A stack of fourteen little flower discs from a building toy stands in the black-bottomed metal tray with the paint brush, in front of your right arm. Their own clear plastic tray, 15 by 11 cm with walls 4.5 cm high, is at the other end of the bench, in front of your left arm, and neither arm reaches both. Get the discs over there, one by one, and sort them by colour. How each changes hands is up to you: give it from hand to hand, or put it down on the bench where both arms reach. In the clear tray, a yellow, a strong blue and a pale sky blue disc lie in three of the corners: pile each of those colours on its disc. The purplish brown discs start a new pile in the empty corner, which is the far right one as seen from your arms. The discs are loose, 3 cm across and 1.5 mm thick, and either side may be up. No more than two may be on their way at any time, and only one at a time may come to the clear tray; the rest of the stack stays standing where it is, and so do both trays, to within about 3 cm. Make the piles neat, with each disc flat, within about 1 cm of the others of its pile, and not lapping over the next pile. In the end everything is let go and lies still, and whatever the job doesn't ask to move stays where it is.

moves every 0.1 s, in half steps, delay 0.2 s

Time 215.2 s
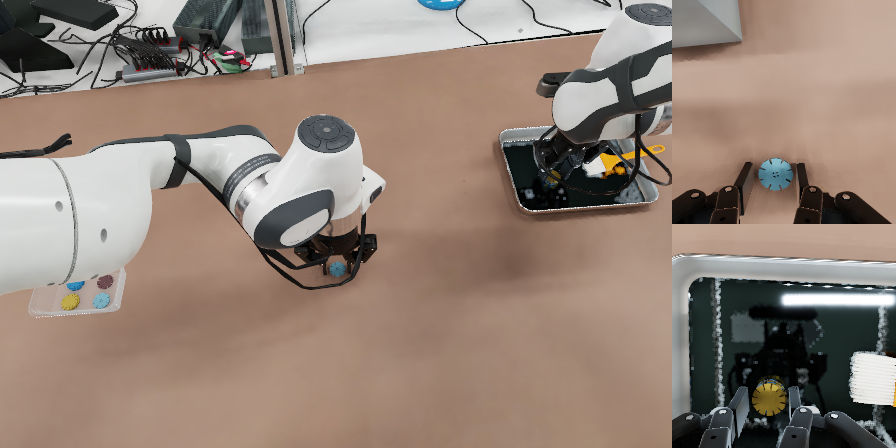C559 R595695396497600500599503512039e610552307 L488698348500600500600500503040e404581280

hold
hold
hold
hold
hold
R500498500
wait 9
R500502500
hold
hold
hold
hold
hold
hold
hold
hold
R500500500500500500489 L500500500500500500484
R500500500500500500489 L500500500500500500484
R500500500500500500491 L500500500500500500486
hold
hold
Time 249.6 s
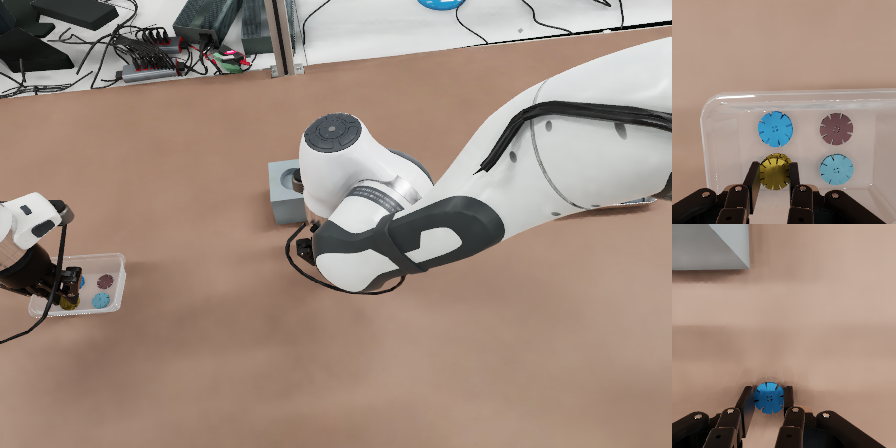C559 R488696348498600499599502512034e569561293 L368695334500600500600500502031e356539262

R507458507 L502454501
R520436510 L502426501
R559424523 L531402501
R593420533 L560386498
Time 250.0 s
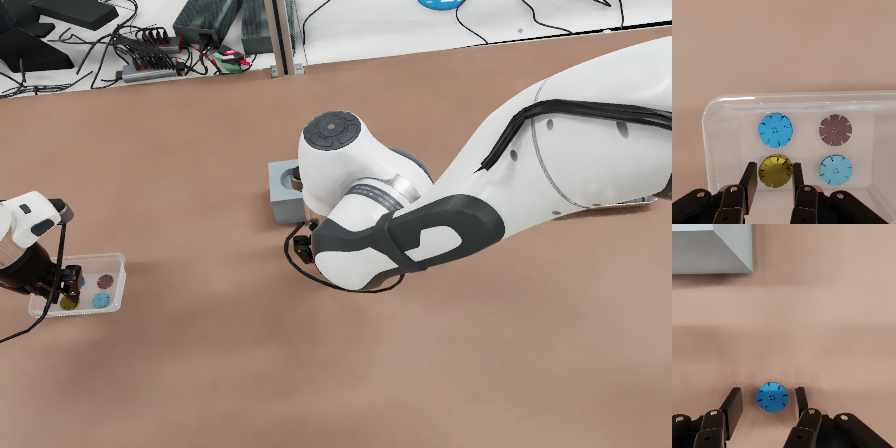C559 R488694349497600500599503512050e571560293 L368692335500600501600500502033e356538259

R631438543 L612410500
R655458547 L650442503
R665476543 L672472505495498497517
R662486540 L679492510494498498517
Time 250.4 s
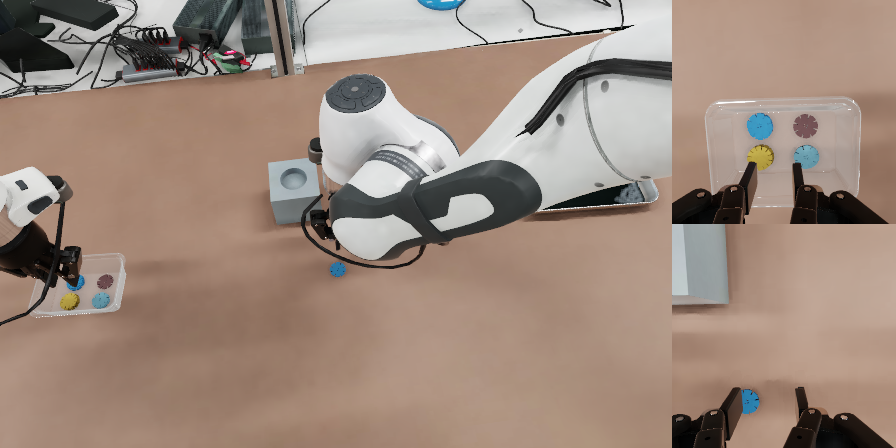C559 R498685357498600501599502512050e576554292 L376680337499600502600501502033e358535252

R653490539498498506500 L675502517494498498514
R647490541499498509500 L673508523493498500505
R643490544501498510500 L671510526493498500500
R642490545502498508500 L671510529492498502500
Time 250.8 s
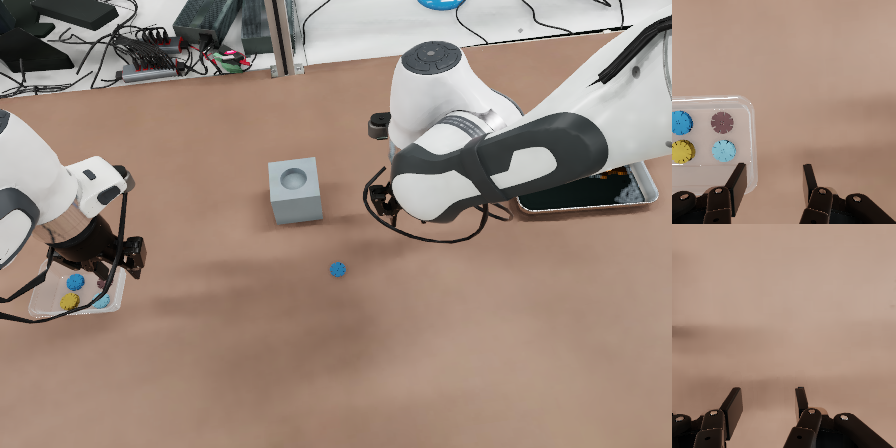C559 R526684367501600499599499511050e587548294 L407677338501600503600499502050e365536254

R641490547502498508500 L673510530492498502500
R639492546502498508500 L675508531493498503500
R638492548504498509500 L677508532494500501500
R637492549505498508500 L677510532494500501500
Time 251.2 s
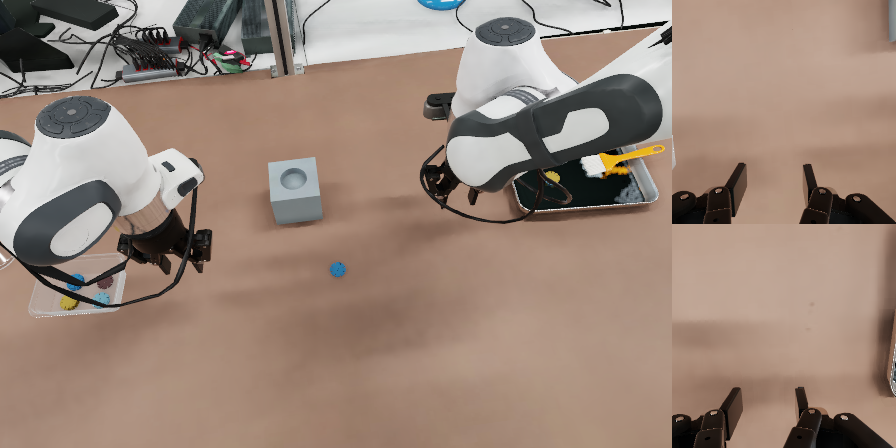C559 R549684376501600498599500511050e595546296 L432677340501600502600499502050e373542262

R638492552505498508500 L675510534494498501500
R635492553505498508500 L675510534493498503500
R634494554505498508500 L674522535493498503500
R634494557505498508500 L676534536493498503500
